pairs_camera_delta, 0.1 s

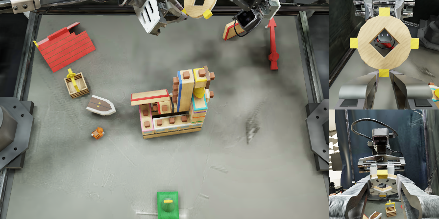R 126 -268 687, -92 9 -37, -27 -85 46, 36. L 37 -218 719, 81 4 58, 28 84 -45, 15. Camera 839, 0 -38 -92

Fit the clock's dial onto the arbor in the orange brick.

R: position x=-5 y=+0 z=-8 rotation rx=+0.6 ry=-0.5 rz=+0.0 grip=-1 | L: grip=-15
